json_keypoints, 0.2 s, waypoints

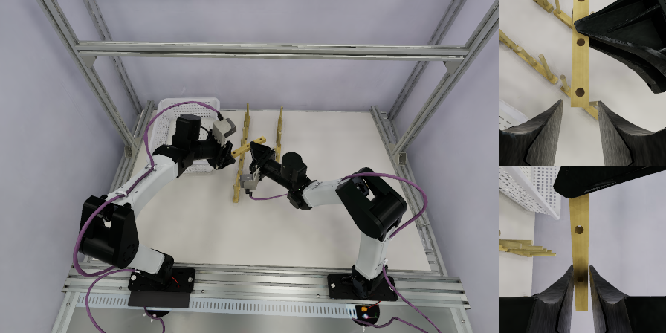R 393 41 198, 58 82 -3, 2 3 100, 14. L 354 111 200, 49 -72 -50, -82 -57 3, 36. Camera -181 15 928, 56 3 -83, 4 -100 -1
{"right": {"points": [323.7, -57.3, 202.6, 392.7, 40.1, 181.3, 393.4, 41.1, 215.5]}, "left": {"points": [295.4, 196.9, 259.2, 331.0, 94.6, 200.4, 377.0, 126.9, 199.0]}}

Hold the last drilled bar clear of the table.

{"right": {"points": [322.7, -57.2, 202.5, 392.8, 39.7, 188.6, 393.4, 40.1, 208.6]}, "left": {"points": [299.4, 193.3, 266.2, 337.5, 90.9, 209.1, 383.0, 123.6, 208.4]}}
